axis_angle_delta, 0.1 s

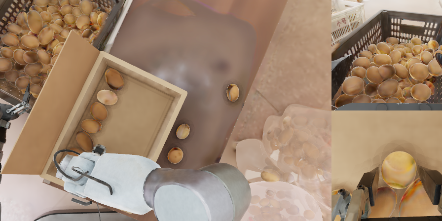R 297 -40 25, 0 2 -100, -91 42 1, 52. L 543 207 103, 95 -16 -27, -16 -99 0, 101. Camera 437 -155 1000, 2 -12 -99, 0 -99 12

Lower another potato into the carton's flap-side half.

right position: 0.0 0.0 0.1; rotation: 0.84 -0.54 0.04 0.2; gripper: 5.8
